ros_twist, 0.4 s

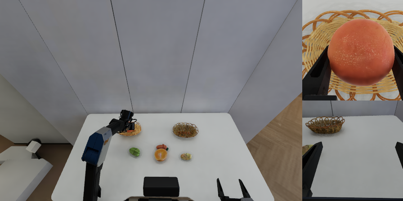R 118 -333 149, 100 -2 3, -2 -100 -2, 97. L 476 213 59, 53 2 -85, 4 -100 0, 67. Camera -47 11 863, 70 4 -71, 3 -100 -3

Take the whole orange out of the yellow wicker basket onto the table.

right_twist: {linear: {x: 0.000, y: 0.000, z: 0.000}, angular: {x: 0.00, y: 0.00, z: 0.00}}
right_gripper: {position: 0.097}
left_twist: {linear: {x: -0.003, y: 0.002, z: 0.082}, angular: {x: 0.01, y: 0.02, z: 0.00}}
left_gripper: {position: 0.060}
